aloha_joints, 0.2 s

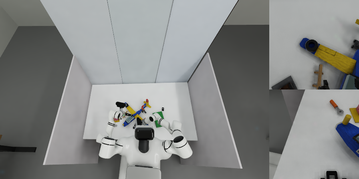R joints 38 118 -135 -53 68 46 -65, 238 58 23, -6 49 -87, 99 12 0, 34. L joints -19 -116 98 94 -25 -81 -7, 354 149 115, 28 -22 -93, -30 -94 13, 62. Camera -90 41 1522, 46 2 -89, 0 -100 -2
[-0.334, -2.032, 1.706, 1.647, -0.437, -1.416, -0.114, 1.00, 0.669, 2.068, -2.348, -0.932, 1.181, 0.795, -1.143, 0.54]

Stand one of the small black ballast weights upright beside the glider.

[-0.334, -2.032, 1.706, 1.647, -0.437, -1.416, -0.114, 1.00, 0.704, 2.073, -2.405, -0.888, 1.251, 0.742, -1.150, 0.52]
